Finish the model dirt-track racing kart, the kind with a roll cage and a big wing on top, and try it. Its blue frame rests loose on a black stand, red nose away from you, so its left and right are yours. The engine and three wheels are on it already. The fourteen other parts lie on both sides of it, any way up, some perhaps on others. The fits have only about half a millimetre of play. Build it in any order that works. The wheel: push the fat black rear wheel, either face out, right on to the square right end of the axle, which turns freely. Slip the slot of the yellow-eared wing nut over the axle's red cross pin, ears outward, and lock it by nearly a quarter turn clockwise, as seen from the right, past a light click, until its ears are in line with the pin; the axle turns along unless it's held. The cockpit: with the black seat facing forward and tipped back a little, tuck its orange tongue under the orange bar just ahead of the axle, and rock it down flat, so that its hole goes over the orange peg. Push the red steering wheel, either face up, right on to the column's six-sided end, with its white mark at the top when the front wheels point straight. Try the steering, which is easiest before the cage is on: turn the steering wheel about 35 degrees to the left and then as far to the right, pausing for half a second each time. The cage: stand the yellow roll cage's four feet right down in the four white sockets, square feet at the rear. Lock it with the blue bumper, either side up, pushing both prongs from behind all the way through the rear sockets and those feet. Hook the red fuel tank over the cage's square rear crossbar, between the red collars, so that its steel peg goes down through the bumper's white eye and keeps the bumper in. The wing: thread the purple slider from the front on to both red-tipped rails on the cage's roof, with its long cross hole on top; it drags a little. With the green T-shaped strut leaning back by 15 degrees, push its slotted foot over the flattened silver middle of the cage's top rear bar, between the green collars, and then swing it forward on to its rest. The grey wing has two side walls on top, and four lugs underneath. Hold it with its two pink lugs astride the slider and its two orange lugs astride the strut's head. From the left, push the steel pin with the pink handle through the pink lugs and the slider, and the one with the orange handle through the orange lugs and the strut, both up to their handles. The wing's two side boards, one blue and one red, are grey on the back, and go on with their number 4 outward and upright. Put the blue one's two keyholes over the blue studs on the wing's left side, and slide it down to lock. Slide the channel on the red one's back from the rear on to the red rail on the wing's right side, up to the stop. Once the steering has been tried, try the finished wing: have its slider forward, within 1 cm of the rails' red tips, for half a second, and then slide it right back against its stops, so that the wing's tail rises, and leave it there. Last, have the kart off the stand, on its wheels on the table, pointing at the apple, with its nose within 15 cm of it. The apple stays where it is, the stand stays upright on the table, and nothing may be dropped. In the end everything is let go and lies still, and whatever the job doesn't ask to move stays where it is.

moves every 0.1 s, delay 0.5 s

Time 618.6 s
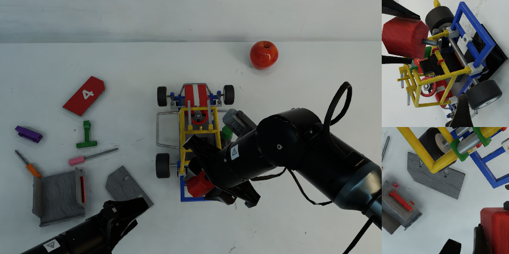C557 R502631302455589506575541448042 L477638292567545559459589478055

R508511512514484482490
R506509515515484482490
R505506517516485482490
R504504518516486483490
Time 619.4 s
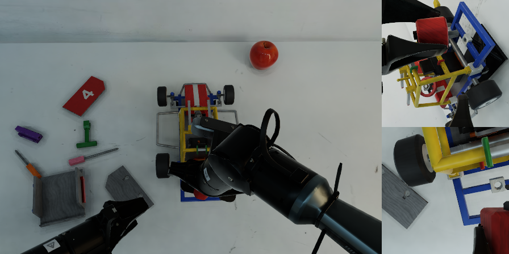C557 R505640306484597520597519486042 L477638292567545559459589478055

R499507509506495495490
R500509507505496496490
R502508506504497497490
R502505505503498497490
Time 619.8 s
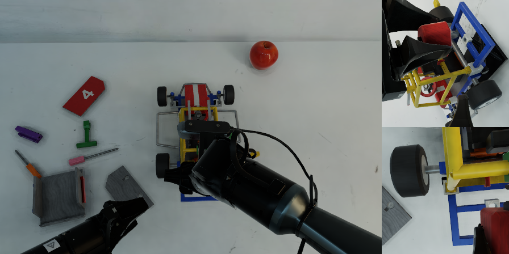C557 R505641309495595531600506499042 L477638292567545559459589478055

R502503505502499498490
R502502504502499498490
R502502504502499498490
R502502504502499498490
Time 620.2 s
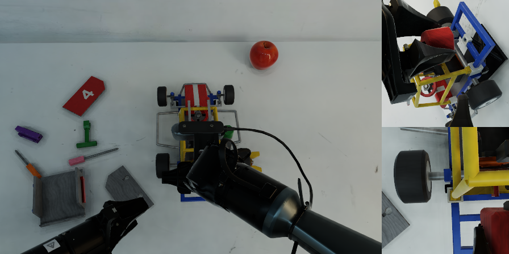C557 R504642311496593535600503504042 L477638292567545559459589478055

R502502504502499498490
R501501502
hold
hold
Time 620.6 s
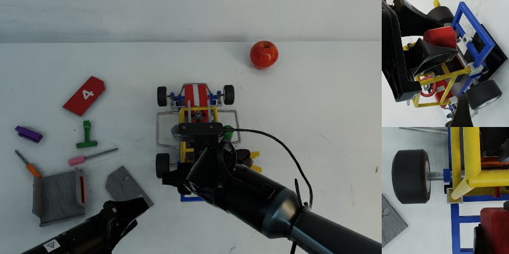C557 R505643311496593536600503504042 L477638292567545559459589478055

hold
hold
hold
R499500500
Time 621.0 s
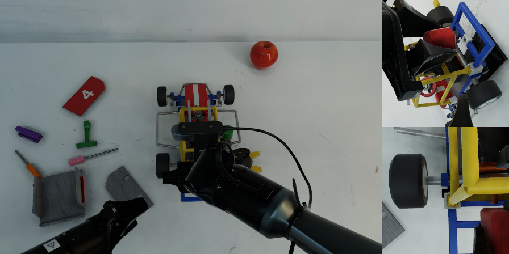C557 R505643312497593538600501505042 L477638292567545559459589478055

R499501500
R499502500
R499502500
R500503500
R500503500
R500504500
R500504500
R500505500
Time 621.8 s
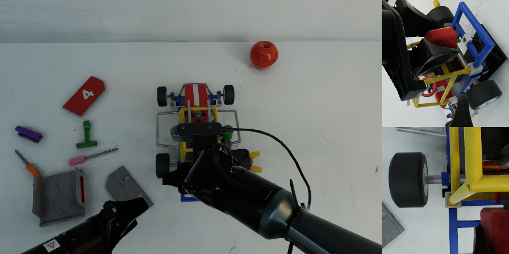C557 R505644312497593538600501505042 L477638292567545559459589478055

R500507500
R500508500
R500507501
R500506500
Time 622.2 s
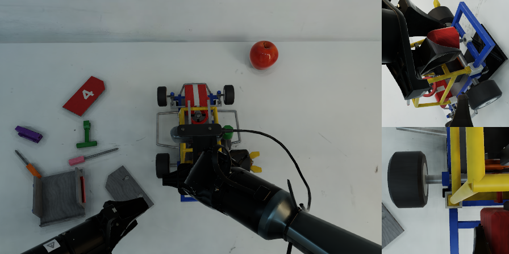C557 R505645312497593538600501505042 L477638292567545559459589478055

R500505500
R500503500
R501502500
R501502500
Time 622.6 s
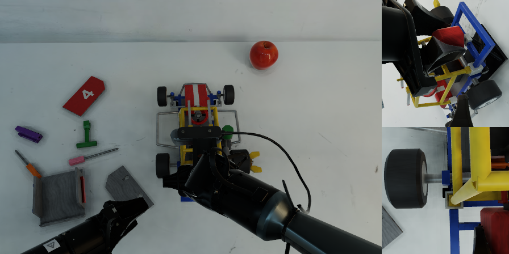C557 R505647312497593538600501505042 L477638292567545559459589478055

R500502500
R500502500
R501502500
R500502500
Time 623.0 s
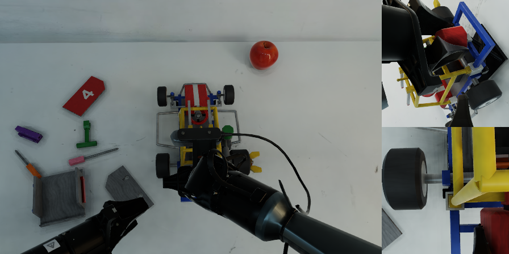C557 R505648312497592538600501505042 L477638292567545559459589478055

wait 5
R500501500500500500514
R500501500500500500511
R500501500500500500508
R501498500
R500495500
R500495500
R500496500
R500496500
R500496500
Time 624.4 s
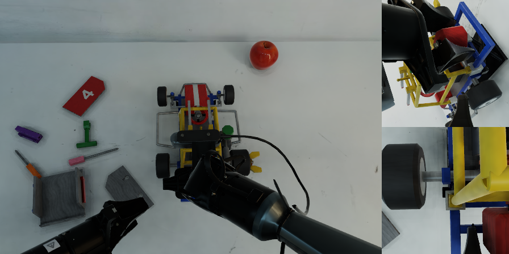C557 R505650312498593537600500505052 L477638292567545559459589478055

R500497500
hold
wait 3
R501490496 L494499509500494500500
R501481493 L487498518499489499500
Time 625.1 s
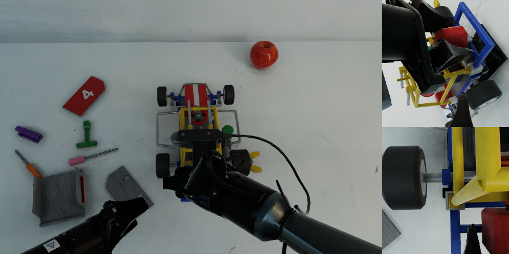C557 R505649312497593538600501505052 L477638292567545559459589478055

R502471487501495496500 L481497524499484499500
R502464484503490493500 L479496527499483499500
R502470487504485490500 L477495528499482499500
R503479492505482487500 L476495528499482499500
R504487497506480486500 L475495527498482499500
R504491499506480485500 L474495527498483499500
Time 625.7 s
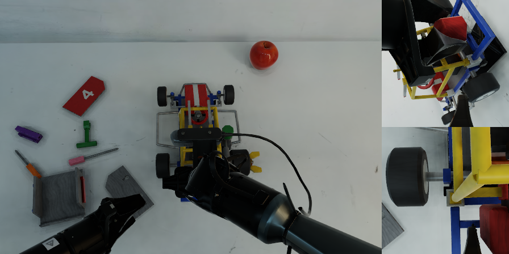C557 R505645311497592539600501505052 L475638294563546563461588474055

R505492500506480485500 L473495525497483499500
R506495500505480484500 L473496524497483499500
R507496500505480483500 L472496524496482498500
R507496501505481483500 L471497523496482498500
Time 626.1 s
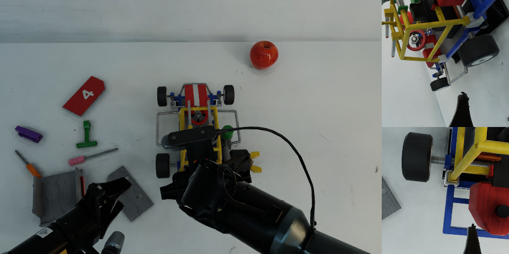C557 R505636306501590543597488523052 L467638303548548574469588464055

R507496501505481483500 L471497522495483498500
R506496502504481483500 L471497520495483498500
R506496503504481482500 L471498519494483497505
R506496503504481482500 L471498518494483497505
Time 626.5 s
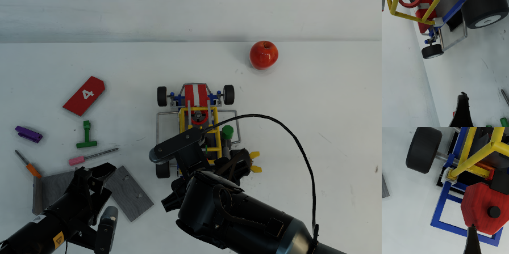C557 R506633307503587549588474540052 L460638309536551578476586456055

R506497503504482482507 L472498518494483496505
R506496503505482482507 L472498517494483496500
R505496503505482482507 L473499516493483495505
R505496503504482482500 L473499515493483494500
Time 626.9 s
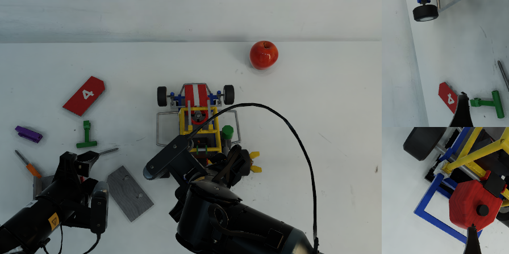C557 R507632307506583555572458556052 L452639315523555580486583446056

R504496504504482482506 L474499514494483495500
R502498503503488487505 L481497510495490496500
R502498503503488487500 L482497510495490495500
R502497503503487486500 L480497511493490494505
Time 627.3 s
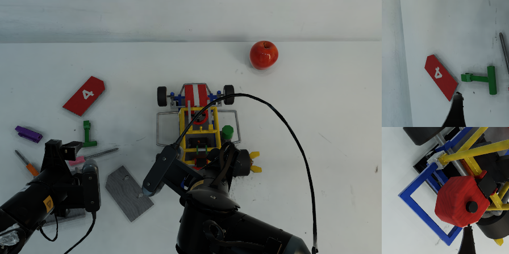C557 R508630308509579561550443566058 L444640320510561578499579438063

R502497503503484483500 L478498513492488493505
R501496504504483481508 L479498513492488492505
R500496504504483481508 L480499512492487491500
R500496504504483481507 L479499512492488491500
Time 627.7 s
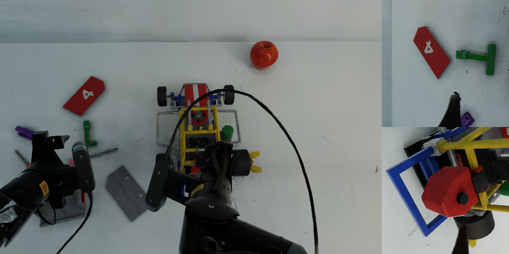C557 R510629309511574566527434570064 L437641323501567574513574434066

R500497504504483481500 L480499512493488491500
R499497504504483481506 L481498512493489490500
R498496504504483481500 L481498512493489489500
R497496504504483481506 L481498513493489488507
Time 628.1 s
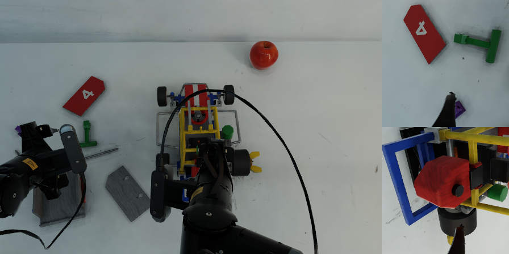C557 R510627311512569571503428569070 L431642326497574567527565429072

R497496504504483481500 L482498513493490488507
R497497504504484480505 L482498514494491488505
R497498504504484480500 L482497514495492487500
R496498504504484480506 L482497514496492486500
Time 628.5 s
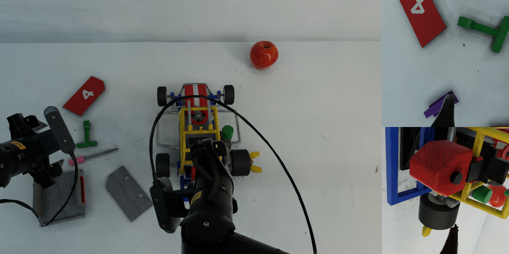C557 R510626312512563577472428563078 L425643330498581558545553428073

R496499504504485480505 L482497514497493485500
R496499504504485480505 L481497515498493485500
R496499504504485479500 L480497515499494485500
R495500504504485479500 L479498515500494484500
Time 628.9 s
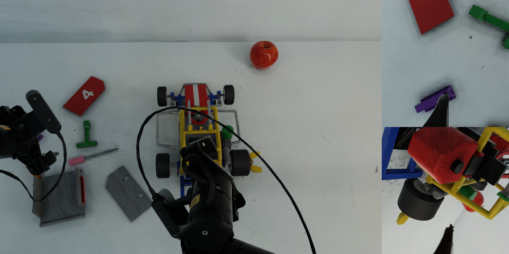C557 R510625313510557581450432554084 L420644334503585552558541430081

R494501503504485479500 L479499514501494484500
R494502504504485479500 L478501514503494484500
R494503504504485478500 L478502513505494485500
R494505504504486478500 L477504511506493486500
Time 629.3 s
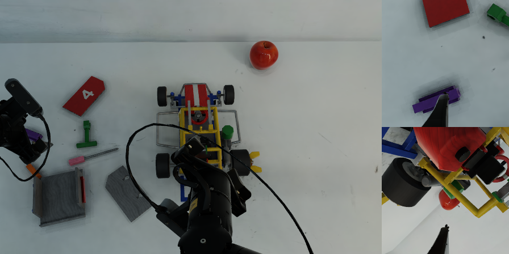C557 R509624315507551586426445539091 L414645339514586549572525435081

R494506505504486478500 L477506510507492487500
R494508506504487479500 L479508506507491489500
R495511506503488481500 L481509503506491491500
R496511505502490483500 L483509501505492494500
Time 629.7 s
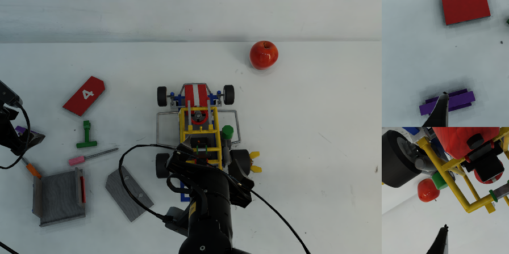C557 R507623316504546589412459525091 L408647343524583551579513441081

R497510504501494488500 L487506501503494497500
R499511506500496490500 L489505500502495498500
R501512507500497492500 L490504499502495499500
R501512507500497492500 L491505497502495499500
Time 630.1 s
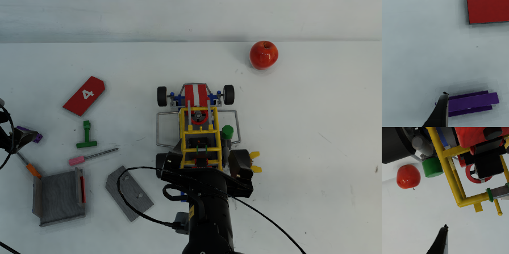C557 R505623317499540592403477509091 L402651346531575558586504449081

R501512507500497492500 L491505497501495500500
R501512506500497492500 L491505497501495500500
R501512506500497492500 L490505497501495499500
R502512506500497492500 L491503498501496499500
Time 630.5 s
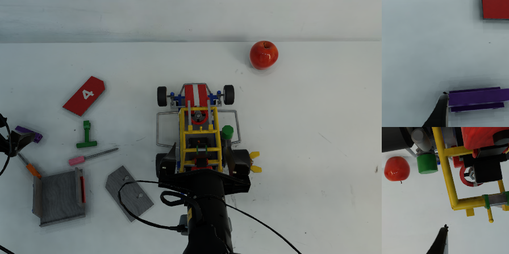C557 R504624317496539592401488500091 L399654346531572562589501455081

R502510505500498494500 L492501499501497500500
R502508503500499496500 L494499499
R502507502500500497500 L494498499
R502507502 L495497500
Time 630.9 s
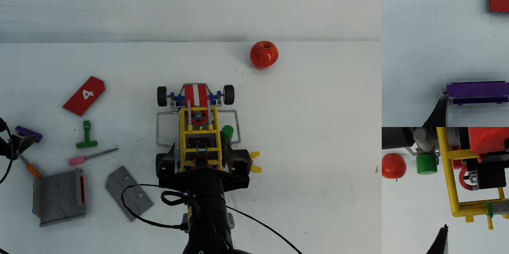C557 R503626319494538592400494497091 L398657345529571564591500459081

R502507502 L495497500
R502506502 L496497500
R502504502 L497497500
R502501501 L498497500
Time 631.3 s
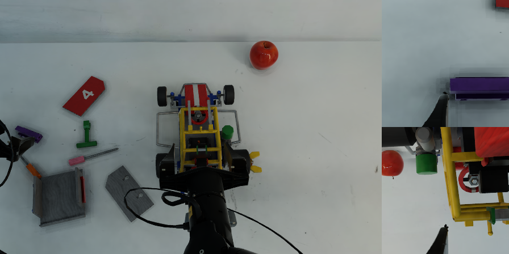C557 R503627320493537593400497494091 L397658344528571565592499461081

L499498500
L500498501
L500498501
hold
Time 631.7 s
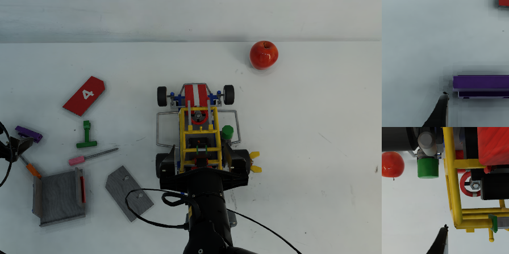C557 R503629320494538592400499494091 L396658344527571565592499462081

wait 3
L503505507
L505511512
L505514513
L507516513
L507515511
L507513510
L506511509
L505510507
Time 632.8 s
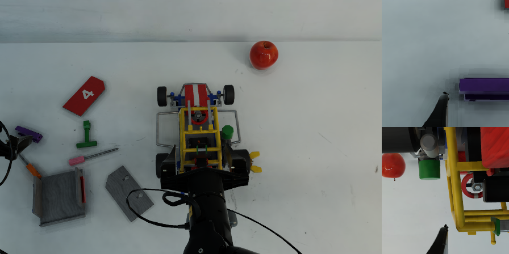C557 R504629320494538592400499494091 L395659346526571566593500463081

L505509507
L505510507
L506510508
L505508505
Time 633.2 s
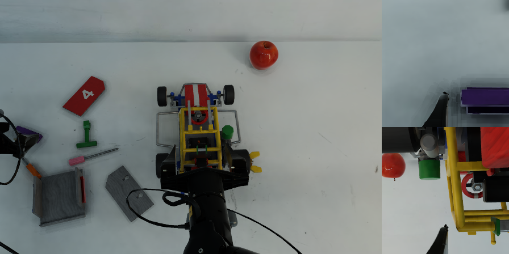C557 R504629320494538592400499494091 L396662349526571566593500463081

L505506503
L504505502
L503505502
L503505502
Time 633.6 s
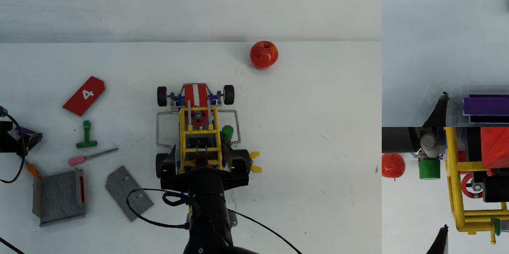C557 R504629320494538592400499494091 L397664351526571566593500463081

L504504502
L503504501
L502502501
hold
hold
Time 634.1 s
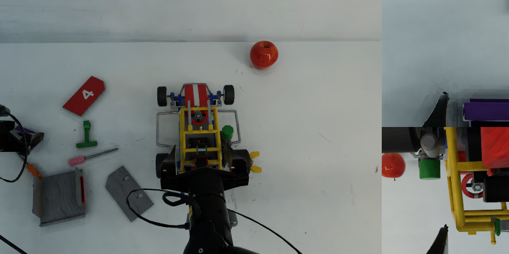C557 R504629320494538592400499494091 L397665352526571566593500463081

L500500500501500500460
L500500500501500500460
L500501499500500500460
L500501498499500500460
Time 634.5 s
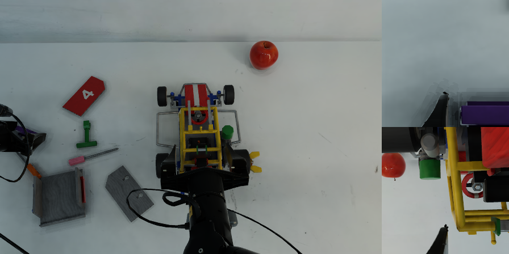C557 R504629320494538592400499494091 L398666352527571565593500463081

L500501498499500500460
L500501498
hold
L500490500
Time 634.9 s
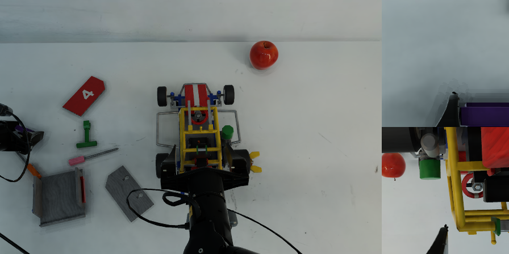C557 R504629320494538592400499494091 L398666352527570566593500462068

L501480500
L511470505499503499490
L521462511498506498490
L528461512497507497490
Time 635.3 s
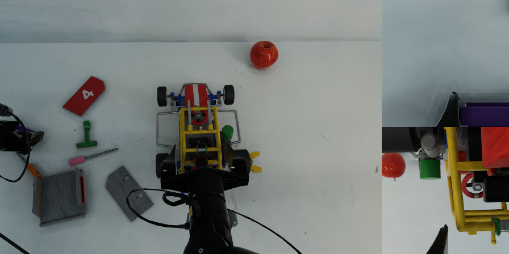C557 R504629320494538592400499494091 L398666352527570566593501462068

L535468511495507498490
L539475511494506499490
L542478512493506499490
L531483508495504499490
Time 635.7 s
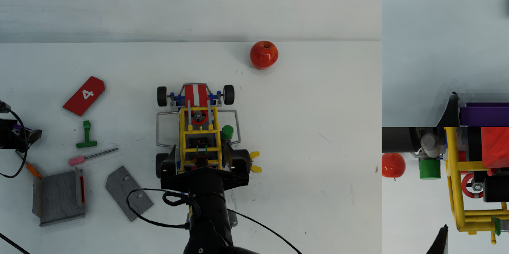C557 R504629320494538592400499494091 L399662353527572564593499462068

L530484507494503500490
L533487506493502502490
L537486508492501502490
L531490506494501502490
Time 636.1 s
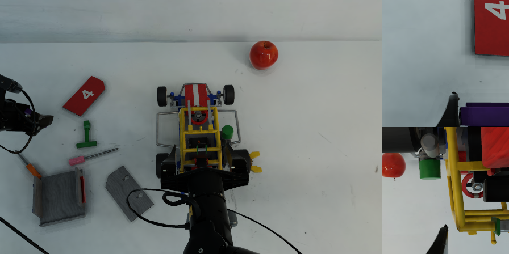C557 R504629320494538592400499494091 L410653357533575558590495456068

L531490505495500502490
L533490505495498503490
L536487506494496504490
L530489505496498503490
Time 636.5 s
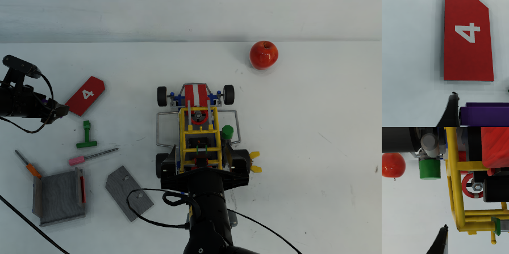C557 R504629320494538592400499494091 L422648361534580550588493453068

L530489503497496504490
L532488503497495505490
L535486505497493505490
L529488504498495504490
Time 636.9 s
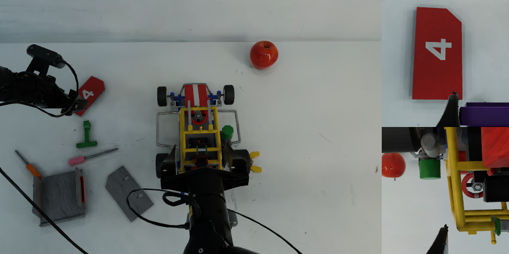C557 R504629320494538592400499494091 L432646362531583545588492454068

L529488502500494503490
L531487501501492504490
L534484503502490504490
L528485503502493503490
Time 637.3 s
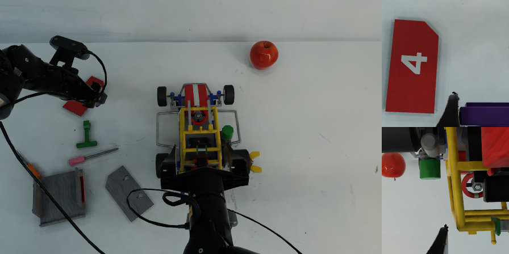C557 R504629320494538592400499494091 L443642364525587543591494458068

L529485501503492503490
L531485500504490503490
L534483501505488503490
L527486500505492501490
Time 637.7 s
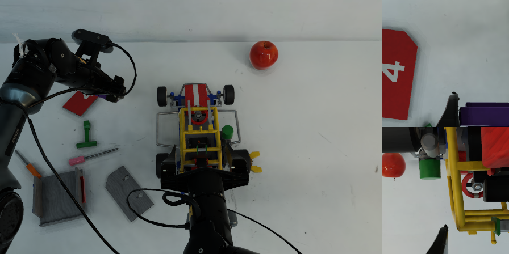C557 R504629320494538592400499494091 L454639365518588543593498464068

L528486499506491500490
L530484498507490500490
L534480499509488500490
L528483499508492500490
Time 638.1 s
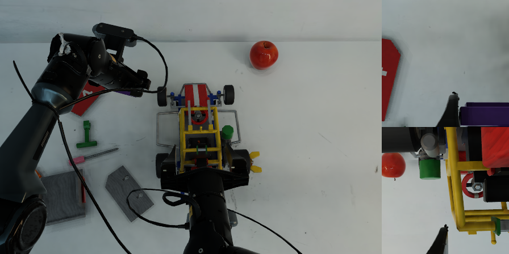C557 R504629320494538592400499494091 L465635365510588547596503473068

L528486497508492499490
L531487496509490498490
L533485496511489497490
L528486496509492497490
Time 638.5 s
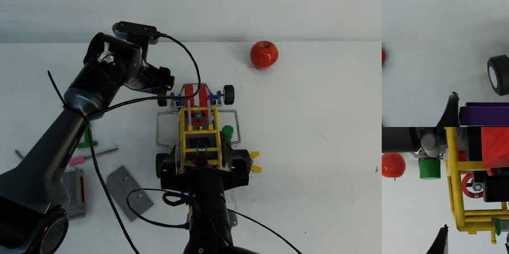C557 R504629320494538592400499494091 L476632364504585552598505483068

L525488496509494497490
L521490496508495497490
L519491497508495497490
L519493497507496498490
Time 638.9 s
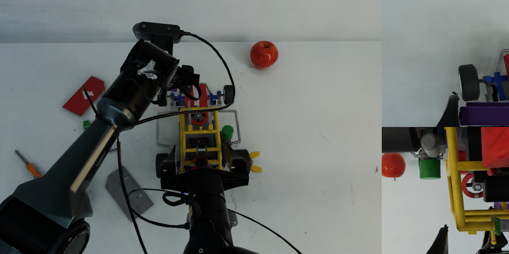C557 R504629320494538592400499494091 L486628363499580559600506494068

L516495498506497498490
L513495499505498498490
L508494501504499499490
L505494499504500499490
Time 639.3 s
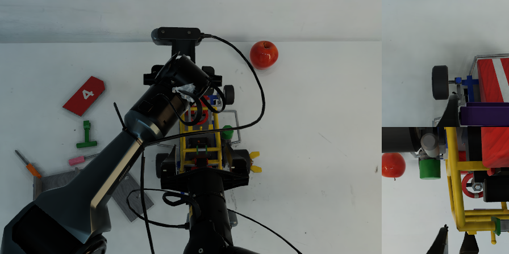C557 R504629320494538592400499494091 L495626360497576565600503501068

L504494497504500499490
L504494495503500499490
L504491494504500499490
L503489495504500499490
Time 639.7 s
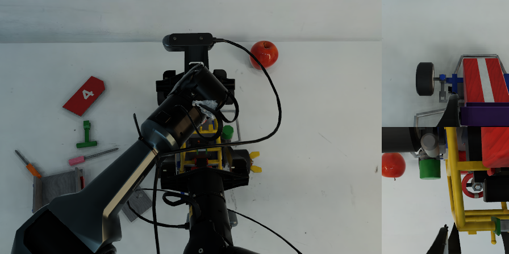C557 R504629320494538592400499494091 L500626359495573568600501505068

L502488498504501499490
L501489500503501499490
L501489501503501499490
L501490502
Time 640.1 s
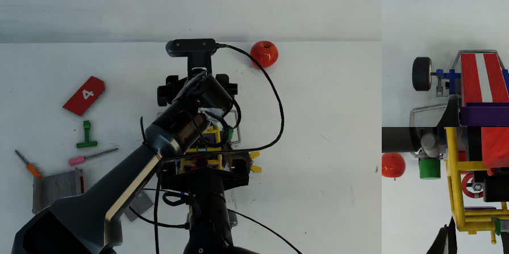C557 R504629320494538592400499494091 L501628357495573568600502506068

L501490502
L501490501
L500491501
L500494501
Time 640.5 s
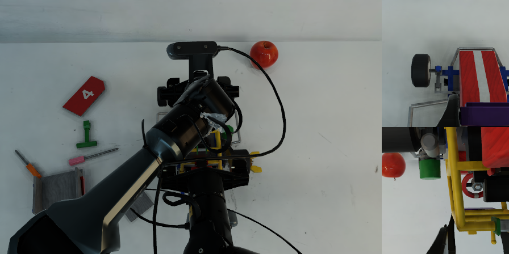C557 R504629320494538592400499494091 L502627356495572569600501506068

L501498500
L500501500
hold
R500503507 L500501499
R500505512 L501501499
